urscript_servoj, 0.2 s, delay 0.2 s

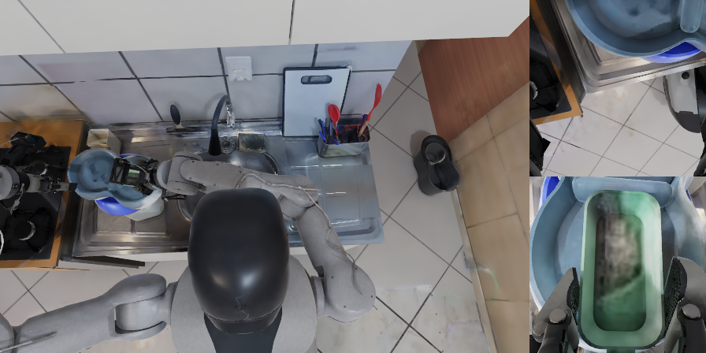R joints -6 -106 21 -74 -28 2 61, 360 329 318, 19 75 -63, 98 -17 9, 65. L joints -120 -42 115 -93 -41 -29 -70, 326 523 412, 31 -8 -95, -24 -97 0, 120. Camera 43 -48 1237, 31 -1 -95, -4 -100 0
servoj([-0.1043, -1.8491, 0.3683, -1.2942, -0.4879, 0.0390, 1.0658]) # right
rq_move(118) # right
servoj([-2.0896, -0.7386, 2.0155, -1.6308, -0.7103, -0.5095, -1.2246]) # left
rq_move(2) # left

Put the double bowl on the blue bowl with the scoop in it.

servoj([-0.0960, -1.8564, 0.3304, -1.2752, -0.4666, 0.0385, 1.0385]) # right
rq_move(202) # right
servoj([-2.0824, -0.7638, 2.0389, -1.6121, -0.7279, -0.5436, -1.2167]) # left
rq_move(0) # left
